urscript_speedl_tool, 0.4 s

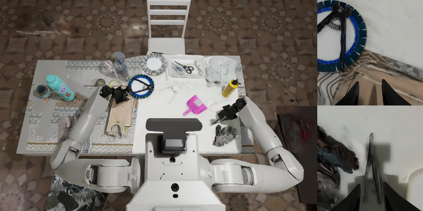R 447 1348 395, -35 92 -19, -44 2 90, 29. L -198 1286 520, 52 84 17, 27 2 -96, 30. Camera 1409, 1 94 34, 100 -1 0

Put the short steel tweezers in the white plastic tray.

speedl(in_tool([0.079, 0.004, 0.070, -0.01, -0.63, 0.00]), a=5) # right
rq_move(182) # right
speedl(in_tool([0.000, 0.000, 0.000, 0.00, 0.00, 0.00]), a=5) # left
rq_move(168) # left
